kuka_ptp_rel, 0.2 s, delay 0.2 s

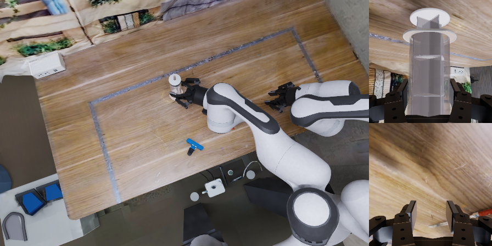R joints -73 28 68 -155 24 186 58, 480 -238 81, 38 32 -87, -65 76 0, 36. L joints -83 71 64 -115 33 162 13, 662 121 89, 68 63 -38, -68 73 0, 44. Camera 323 212 1027, 20 -7 -98, -36 -93 0

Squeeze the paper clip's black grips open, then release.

R: GRIP(35.7)
L: PTP_REL {A1 -0.15, A2 0.12, A3 -0.05, A4 -0.06, A5 0.05, A6 -0.09, A7 -0.10}
L: GRIP(80.2)
